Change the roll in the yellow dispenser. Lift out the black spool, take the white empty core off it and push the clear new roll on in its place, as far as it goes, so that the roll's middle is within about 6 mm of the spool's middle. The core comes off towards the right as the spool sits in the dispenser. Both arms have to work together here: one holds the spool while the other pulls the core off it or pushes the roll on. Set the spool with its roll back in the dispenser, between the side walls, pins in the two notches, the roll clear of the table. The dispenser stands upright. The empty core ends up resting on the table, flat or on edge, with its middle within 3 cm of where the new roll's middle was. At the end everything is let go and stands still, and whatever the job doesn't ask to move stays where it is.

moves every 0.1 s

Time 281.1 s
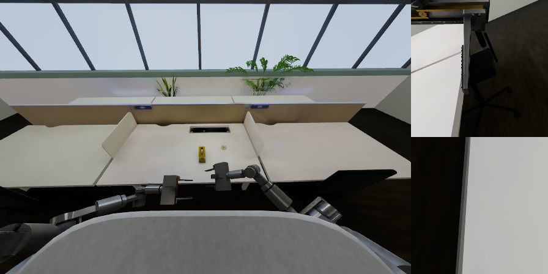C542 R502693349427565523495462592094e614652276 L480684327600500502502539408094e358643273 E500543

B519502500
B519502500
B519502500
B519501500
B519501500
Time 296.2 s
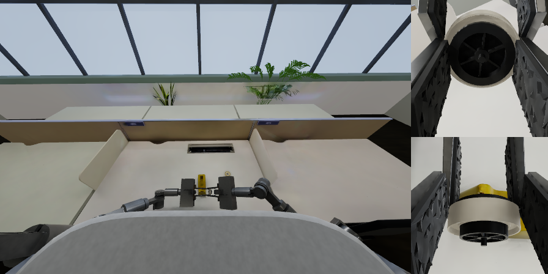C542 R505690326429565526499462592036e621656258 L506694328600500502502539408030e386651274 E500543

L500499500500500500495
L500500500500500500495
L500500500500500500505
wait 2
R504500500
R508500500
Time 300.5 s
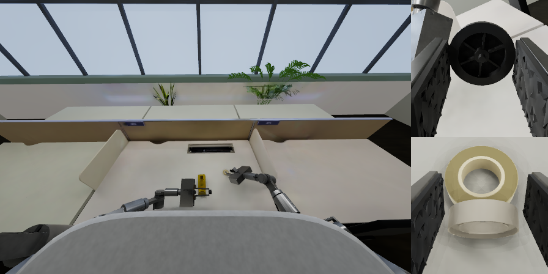C542 R549722380454571553577501564046e614655264 L506694328600500501501539408031e386651274 E500543

R500499500500499500513
hold
hold
hold
hold
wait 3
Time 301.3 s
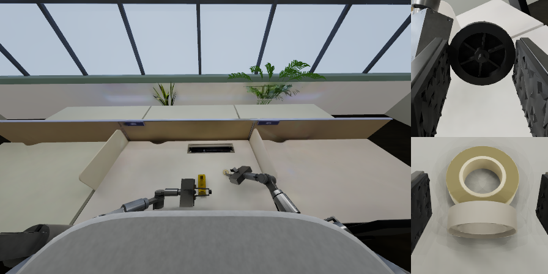C542 R549722380454571553576501565053e614655265 L506694328600500501501539408031e386651274 E500543

R500495500500500500512
R500489500500500500512
R499492502494500494500
R497497504488500489500
R494497508484500486500
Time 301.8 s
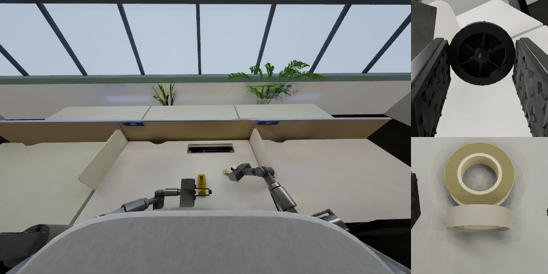C542 R549720380462582543577501564065e610651274 L506694328600500501501539408031e386651274 E500543

R494500508481500484500
R493499509481499483500
R493498509481499483500
R493497509484500486500
R493497508486500488500
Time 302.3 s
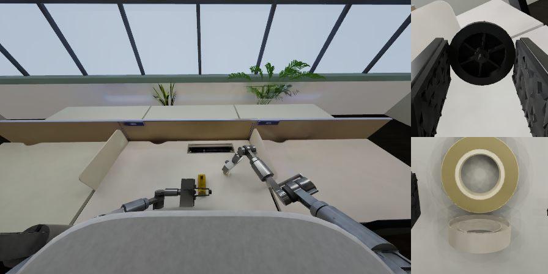C542 R546722383488599512577501564065e590633303 L506694328600500501501539408031e386651274 E500543

R495498505489499490500
R494497505491499492500
R496498504494500495500
R496495504497500497500
R498498502
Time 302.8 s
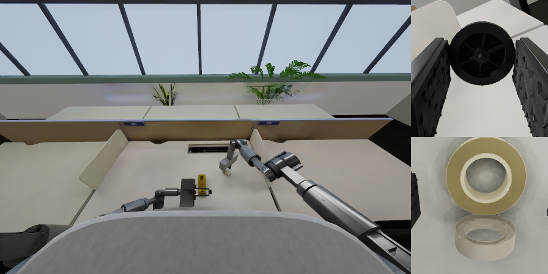C542 R545722384499600499577501564065e572613318 L506694328600500501501539408031e386651274 E500543

R498498501
R499498501e502503499
hold
hold
hold
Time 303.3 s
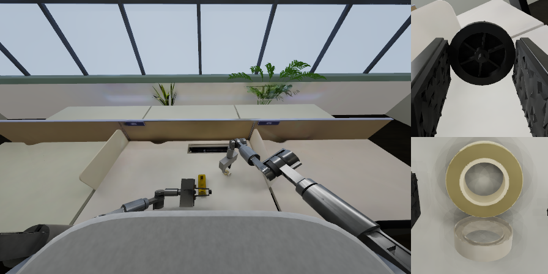C542 R544721385500600499576501565065e571611318 L506694328600500501501539408031e386651274 E500543

hold
hold
hold
hold
R500506499
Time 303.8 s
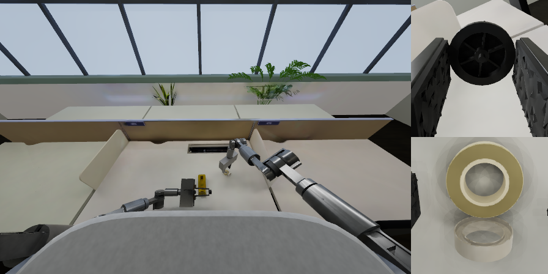C542 R544722385500600499576501565065e571612318 L506694328600500501501539408031e385652274 E500543

R501512499
R500514500
R500516501
R500516500 L499503500
R500512500
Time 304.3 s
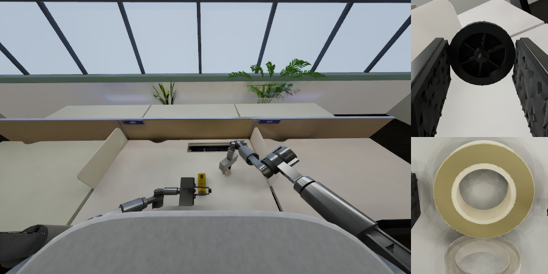C543 R544726384499600499576501565065e568610319 L505692328600500503502539408031e383653272 E500543

R500505500500500500492 L501495500
R500502501500500500492 L500496500
R500500500500500500484 L500495499
R500500500500500500484 L501495500
R500501500500500500484 L500497500
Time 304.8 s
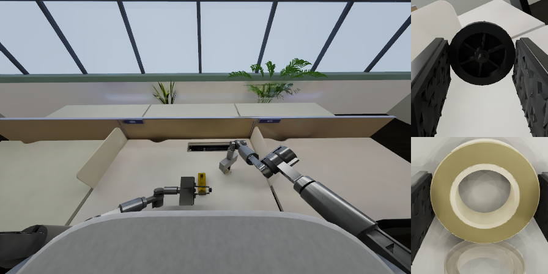C542 R547724384500600499576501564049e569608319 L508688328600500502502539408031e383651274 E500543

R500501500500500500484 L500498500
R500500500500500500492
R500500500500500500492
R500501500500500500492
hold
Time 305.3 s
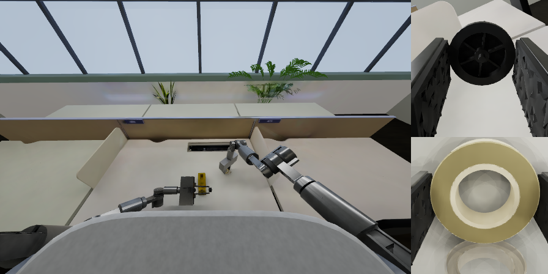C542 R547724384500600499576501564049e570609319 L508687328600500502502539408031e383651274 E500543

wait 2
R499494501
R499488502
R496473503502499502490e539539487
R493459502503497503490e550551484 Le497503500
R498466484508492510490e568574462 L500502500
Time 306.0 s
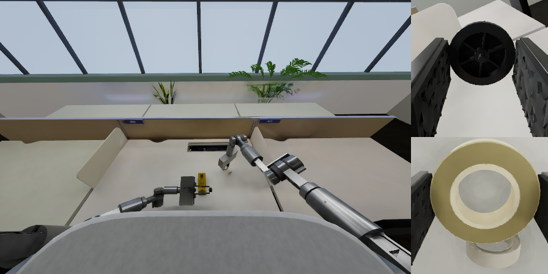C542 R542711385494600503573502568049e582620313 L508687328600499501501539408031e383651274 E500543

R495479472513487518490
R496491463514485521490e562565437
R495491465515485521490
R493492465515486520490
R493492466514486520490
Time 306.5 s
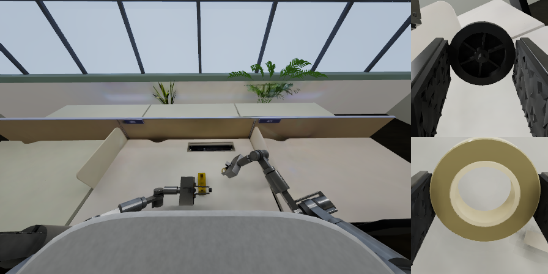C542 R538703371458588521553504585049e609647287 L508687328600500501501539408031e383651274 E500543

R493492466514486520490
R492491467514486521490
R492490466514486521490
R492489467514486521490
R492490466514486521490
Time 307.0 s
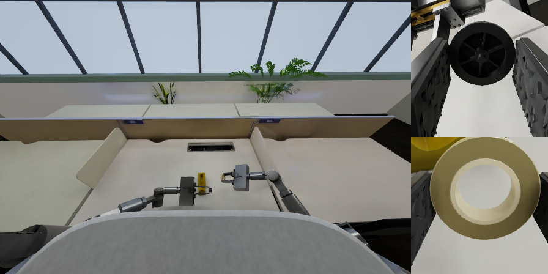C542 R533696354422558525526493596049e622655261 L508687328600500501501539408031e383651274 E500543

R492490467514486521490
R491489467513486521490
R490488467513486521490
R490488469513486520490
R492488471512487519490
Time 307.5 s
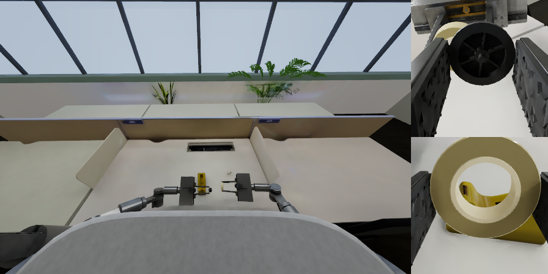C542 R529691334402516509504471595049e618657253 L508687328600500501501539408031e383651274 E500543

R488489477510489516490
R483492482508491513490
R478495491504495507490
R474498497
R480499499
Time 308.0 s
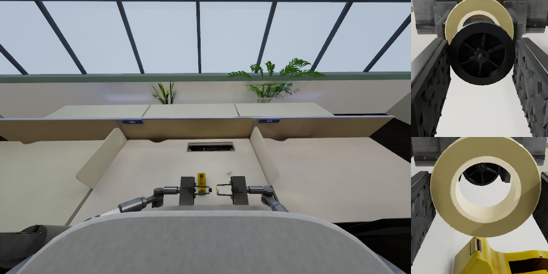C542 R519687329400500500500462593049e610658258 L508687328600500501501539408031e383651274 E500543

R488500499
R495500500
hold
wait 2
R495501499
R491501499
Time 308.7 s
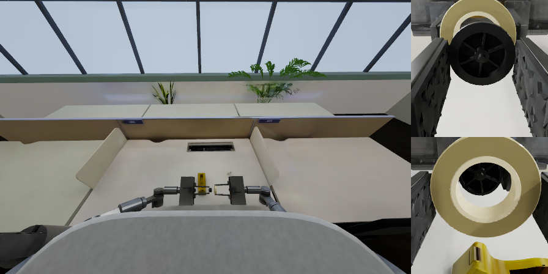C542 R517687329400500500500462592049e608658258 L508687328600500501501539408031e383651274 E500543

R491501499
R492501499
R495501499
hold
hold
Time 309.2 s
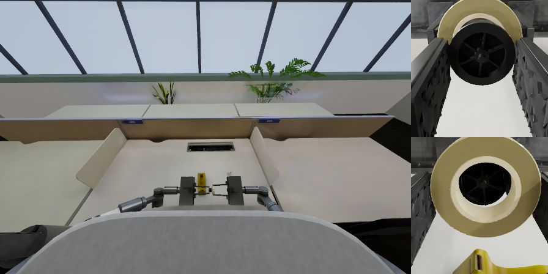C542 R513687328400500500500462592049e606658258 L508687328600500501501539408031e383651274 E500543

hold
R499500500
R497501500
R496501500
R498500500
R498500500
R497501500
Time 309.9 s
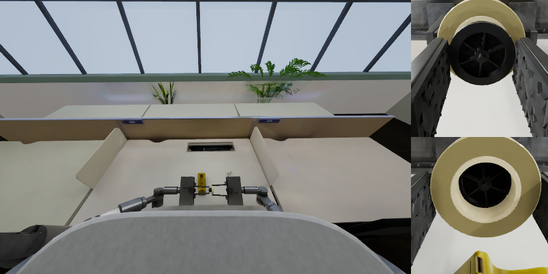C542 R512687328400500500500462592049e605658258 L508687328600500501501539408031e383651274 E500543

R496501500
R498500500
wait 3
R498500500
R497501500
R496501500
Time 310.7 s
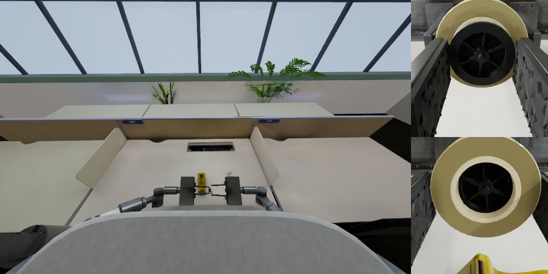C542 R510688328400500500500462593049e604658258 L507687328600500501501539408031e383651274 E500543

R496500500
R497500500
R497500500
R497500500
R496500500
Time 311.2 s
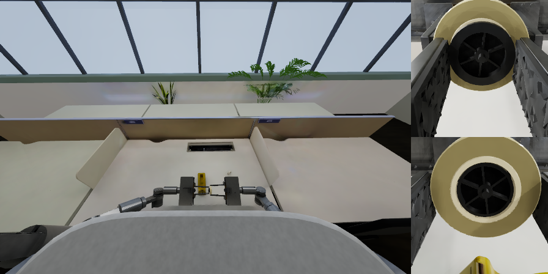C542 R509688328400500500500462593049e604658258 L507688328600500501501539408031e383651274 E500543

R496500500
R497500500
hold
hold
hold
hold
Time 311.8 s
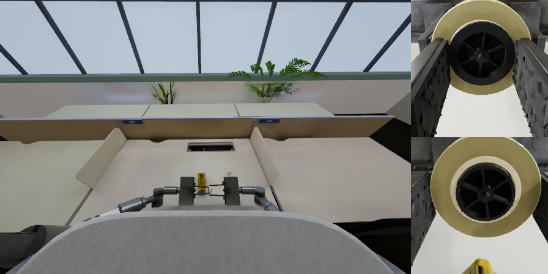C542 R508688328400500500500462593049e603658258 L507688328600500501501539408031e383651274 E500543

R500500499501500500514
R500500500501500500512
hold
hold
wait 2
R500500499500501497500
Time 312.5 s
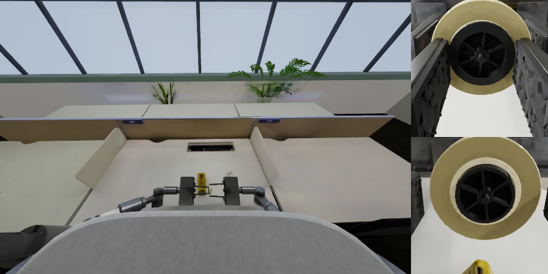C542 R508687328400501500500461592061e604658257 L507688328600500501501539408031e383651274 E500543

R500499499500503494500
R499498499500506487500
R499497498500508480500
R500496497501510475500
R501496498501512472500
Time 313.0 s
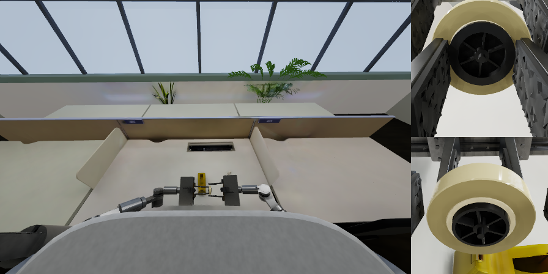C542 R506685327407533513500463593061e611659246 L507688328600500501501539408031e383651274 E500543

R501496498502511474500
R501495499502509477500
R501496500502507482500
R500496501502505486500
R499498499500503491500
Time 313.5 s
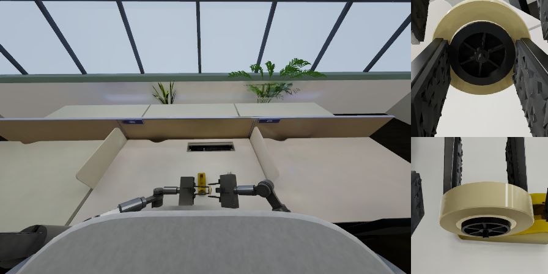C542 R507684326426563525500462593061e611659247 L507688328600500501501539408031e383651274 E500543

R499498500501502494500
R500500500500501497500
hold
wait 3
R499500501
hold
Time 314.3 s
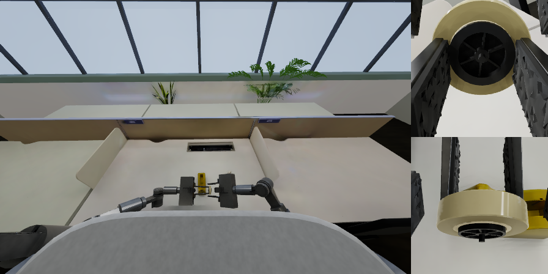C542 R507683327429565527499462592061e609660249 L507688328600500501501539408031e383651274 E500543

R499500500500500500460
R500501500500500500460
R500501500500500500460
R499500500500500500460
R499500500500500500460
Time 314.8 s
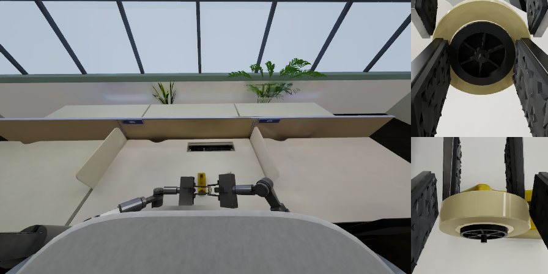C542 R507683326429565526499462592046e609660249 L507688328600500502501539408031e383651274 E500543

hold
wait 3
L500501500500500500514
L500501500500500500514
L500500500500500500505
hold
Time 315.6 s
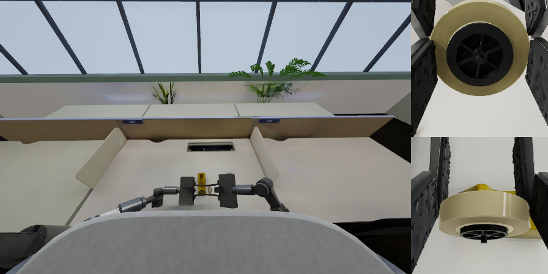C542 R507683327429565527500462592046e609660249 L507688328600500502501539408044e382651273 E500543

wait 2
L495500500
L490499500
L477498500
L466497500
R498502506 L457497500
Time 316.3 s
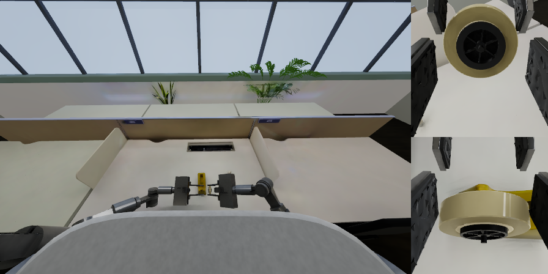C542 R506684327429565526500462593046e608659250 L497686328600500501501539408044e375650272 E500543

R496503512 L452496499
R489506526501499500490 L455497500
R484509537501498500490 L460497500
R480510547500497500490 L468497500
R478511552 L475498500
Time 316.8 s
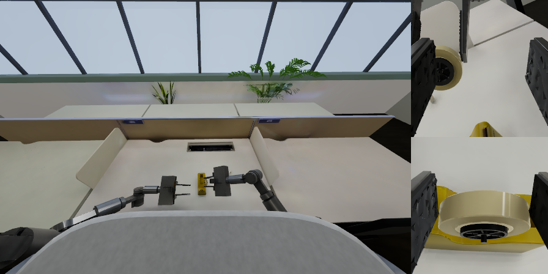C542 R499689344429566524497462592046e602657263 L476684328600500501501539408044e361646269 E500543

R479511549500498501490 L484499500
R481511542 L490500500
R487516527500499500490 L495500500
R493520514
R498517506
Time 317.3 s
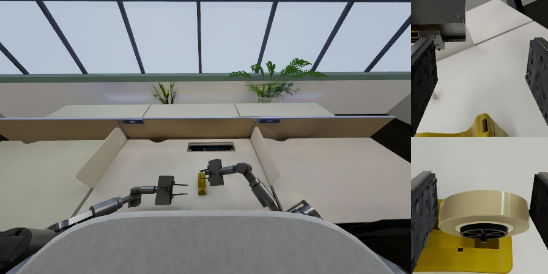C542 R493697359428566523495462592046e594652276 L473684327600500501501539408044e359645268 E500543

R499511502
R499505500
hold
hold
hold
R501507499
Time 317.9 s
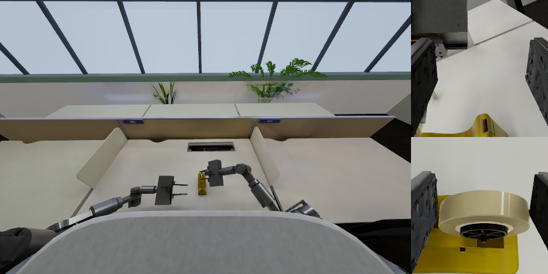C542 R492699360428565523495462592046e594652276 L473684327600500501501539408044e359645268 E500543

R501513499500501500490
R500514499
R500512499
R500507500
R500502500
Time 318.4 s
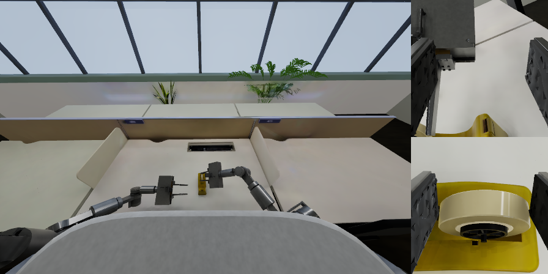C542 R493704359428565524496462592046e593653275 L473684327600500501501539408044e359645268 E500543

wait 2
R500502500
R500504500
R499504500
R499503500
R500503500
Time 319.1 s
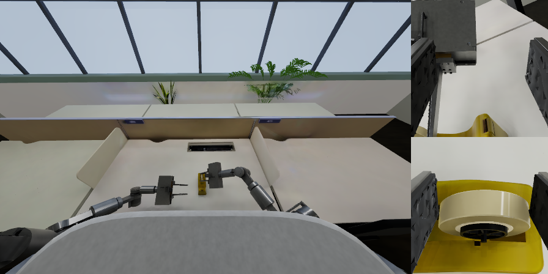C542 R492706360428565524496462592046e593653275 L473684327600500501501539408044e359645268 E500543

R500503500
R500504499
R500504499
R500503500
R500502500
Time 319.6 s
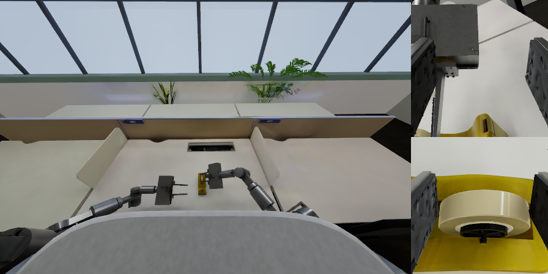C542 R493707359428565524496462592046e593653275 L473684327600500501501539408044e359645268 E500543

R500503500
R500504500
R499503500
hold
hold
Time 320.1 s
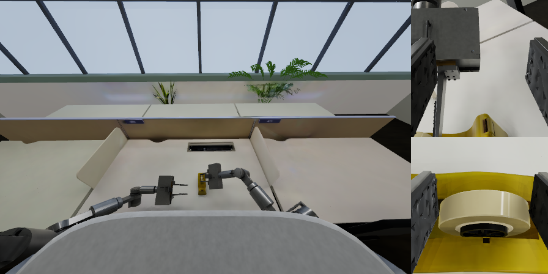C542 R492708359428565524496462592046e592653275 L473684327600500501501539408044e359645268 E500543

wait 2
R500501500
R500503500
R500504500
R500504500
R500504500
R500503500
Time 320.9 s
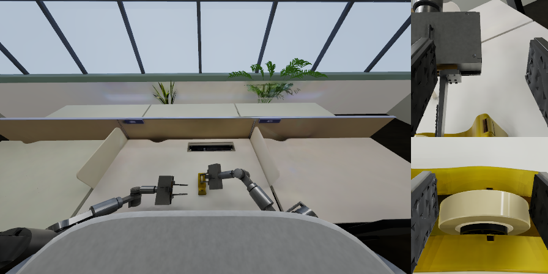C542 R492710360428565524496462592046e592653275 L473684327600500501501539408044e359645268 E500543

R500503500
R500504500
R500504500
R500504500
R500504499
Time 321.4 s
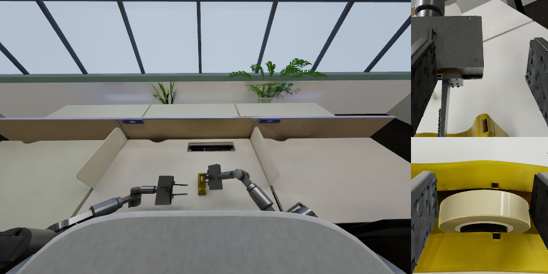C542 R492712360428565524496462592046e592653275 L473684327600500501501539408044e359645268 E500543

R500502500
R500501500
hold
hold
R500500500500500500514
R501500500500500500505
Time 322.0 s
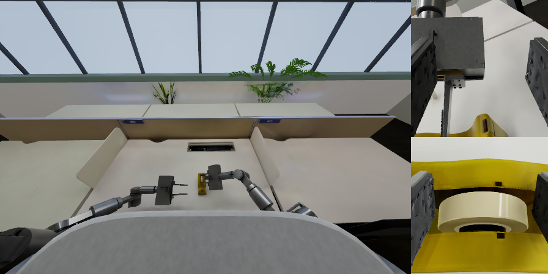C542 R492712359428565524496462592049e592653274 L473684327600500501501539408044e359645268 E500543

hold
R500501501500500500495
hold
hold
hold
R500494497
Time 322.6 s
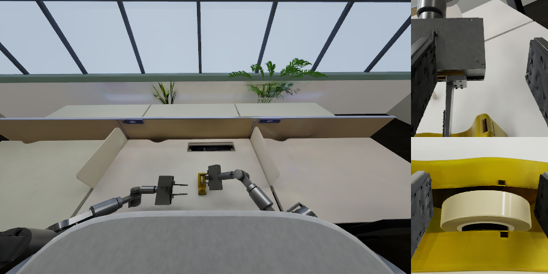C542 R492712359428565523496462592051e592653274 L473684327600500501501539408044e359645268 E500543

R500489495
R505481493
R511476490
R518471488
R522469487
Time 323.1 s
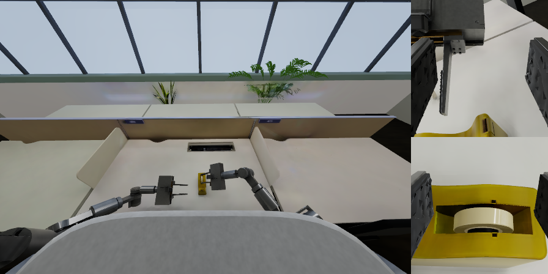C542 R497699354428565523495462592051e598654271 L473684327600500501501539408044e359645268 E500543

R520474489
R516479491
R511486494
R507492497
R503498499
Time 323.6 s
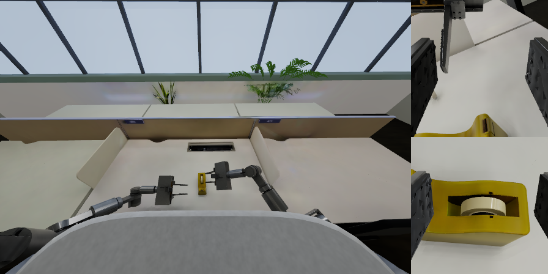C542 R503690350428565523495462592051e604655269 L473684327600500501501539408044e359645268 E500543

hold
hold
hold
hold
hold
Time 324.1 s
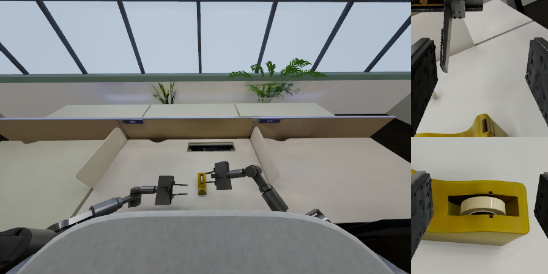C542 R503690350428565523495462592051e604655269 L473684327600500501501539408044e359645268 E500543

hold
hold
hold
hold
hold
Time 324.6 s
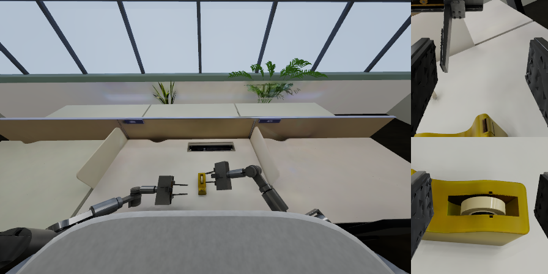C542 R503690350428565523495462592051e604655269 L473684327600500501501539408044e359645268 E500543

hold
hold
hold
hold
hold
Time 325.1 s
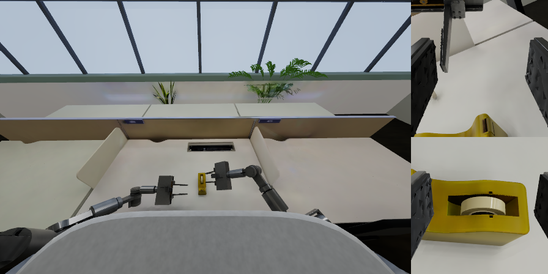C542 R503690350428565523495462592051e604655269 L473684327600500501501539408044e359645268 E500543

done
